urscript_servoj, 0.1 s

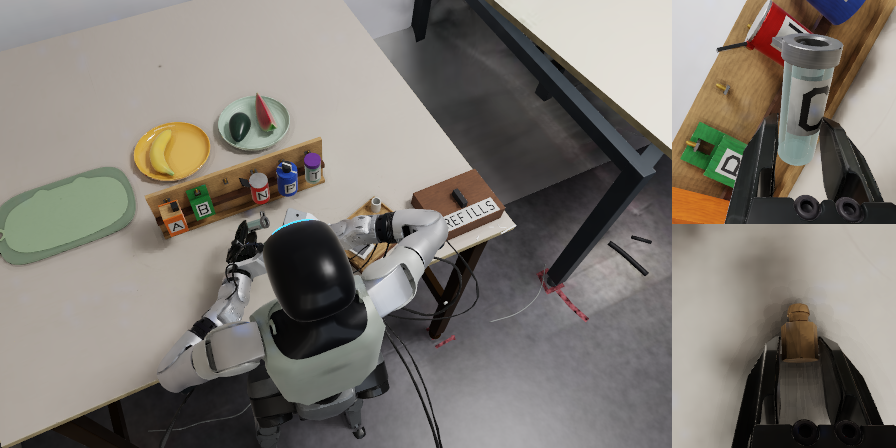R joints -48 -58 77 -13 65 15 0, 281 -37 16, 41 65 -64, 84 -54 -1, 22. L joints -16 43 -51 -23 17 27 17, 330 39 89, 90 -43 -7, -27 -43 -86, 24. Camera -331 101 1104, 49 -21 -84, -38 -93 1
servoj([-0.8310, -1.0119, 1.3420, -0.2263, 1.1432, 0.2591, 0.0068]) # right
rq_move(187) # right
servoj([-0.2770, 0.7478, -0.8836, -0.3949, 0.2942, 0.4768, 0.3001]) # left
rq_move(181) # left

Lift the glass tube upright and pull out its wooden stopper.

servoj([-0.8284, -1.0125, 1.3435, -0.2240, 1.1399, 0.2550, 0.0188]) # right
rq_move(255) # right
rq_move(255) # left
